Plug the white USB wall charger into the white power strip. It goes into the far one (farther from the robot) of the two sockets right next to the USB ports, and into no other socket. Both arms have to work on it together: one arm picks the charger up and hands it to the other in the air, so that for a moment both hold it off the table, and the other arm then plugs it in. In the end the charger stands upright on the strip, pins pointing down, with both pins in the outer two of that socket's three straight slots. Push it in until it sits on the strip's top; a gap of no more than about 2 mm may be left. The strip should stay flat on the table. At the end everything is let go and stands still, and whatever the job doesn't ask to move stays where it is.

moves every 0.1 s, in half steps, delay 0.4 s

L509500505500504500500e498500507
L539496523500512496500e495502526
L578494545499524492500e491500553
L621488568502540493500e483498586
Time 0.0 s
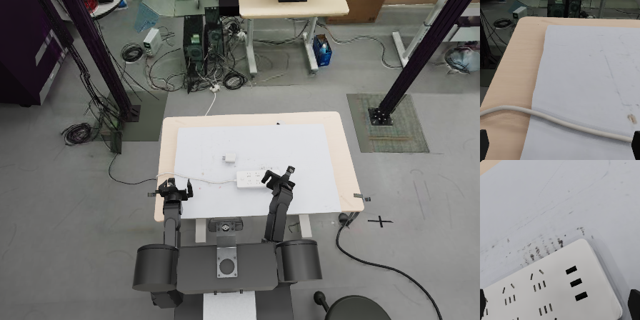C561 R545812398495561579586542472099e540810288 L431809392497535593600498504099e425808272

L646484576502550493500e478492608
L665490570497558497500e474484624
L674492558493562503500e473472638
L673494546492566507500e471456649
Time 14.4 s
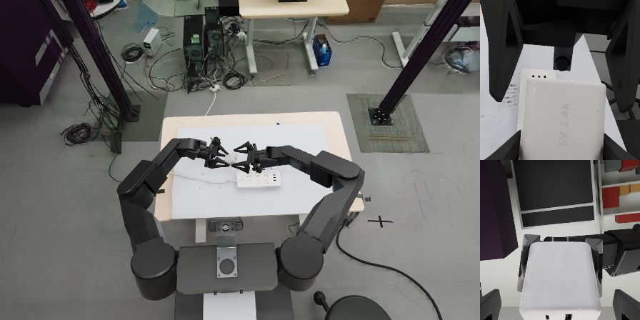C561 R495775402403523510487488402078e595726359 L492781401590540486493483402049e401748355

R496502500
hold
hold
hold
hold
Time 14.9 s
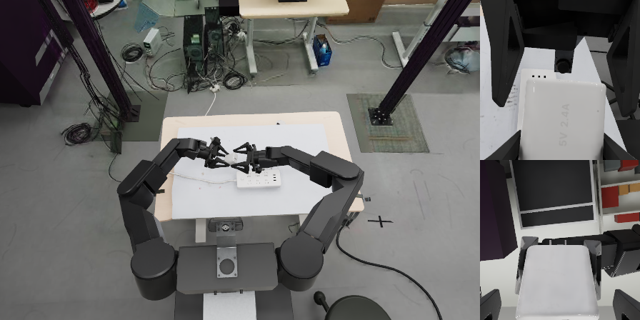C561 R494775401403523510487488402078e594726359 L492781401590540486493483402049e401748355

R500500500500500500460
R500500500500500500460
R500500500500500500460
R500500500500500500460
R500500500500500500460
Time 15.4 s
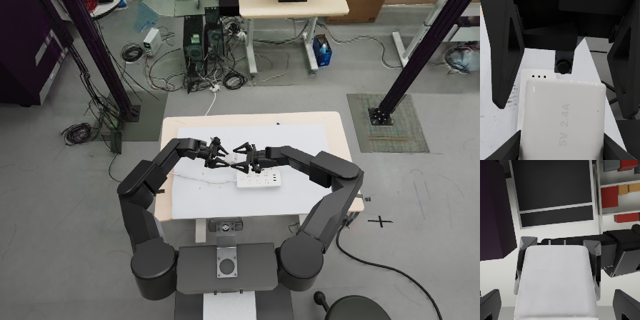C561 R494775401403523510487488402065e594726359 L492781401590540486493483402049e401748355

R500500500500500500460
hold
hold
hold
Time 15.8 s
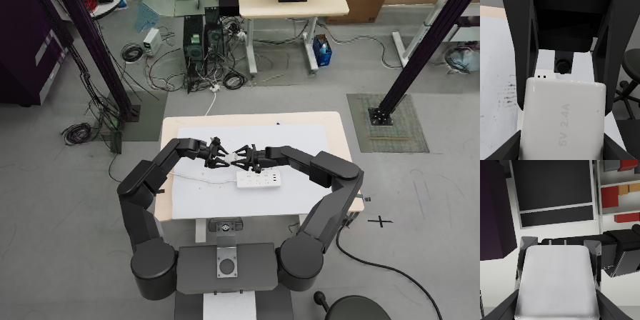C561 R494775401403523510487488402048e594726359 L492781401590540486493483402049e401748355

hold
L500500500500500500537
L500500500500500500537
L500500500500500500534
L500500500500500500514
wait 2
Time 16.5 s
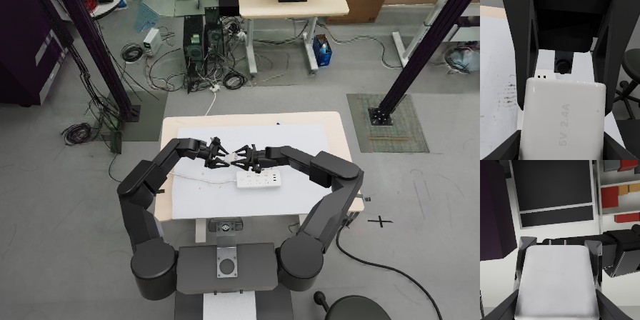C561 R494775401403523510487488402048e594726359 L492781401590540486493483402061e401748355

hold
hold
L492496501
L482492503
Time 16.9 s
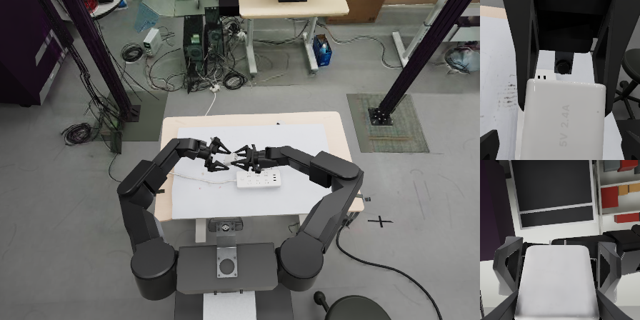C561 R494775401403523510487488402048e594726359 L492781401590540486493483402084e400748355

L462486507
L449480512
L434478518
L427480518
R517502504497508497490 L428492520500496504500
R533506508493514492490 L436498519500494504500
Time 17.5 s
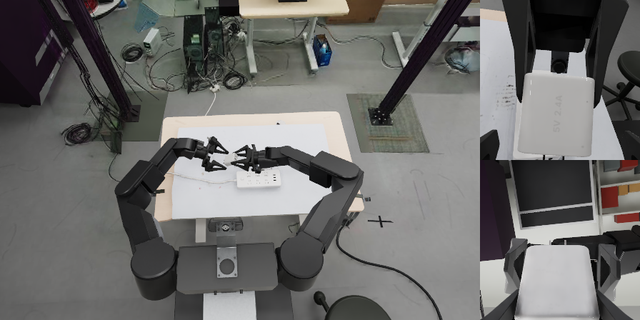C561 R494775401403523510487488402048e594726359 L486777400591538485491483402084e398747353

R561508508486524486490 L455504516499494503500
R585514509481532479490 L466506511
R598514509479538474490 L480506510
R596516503476542473490 L487504511
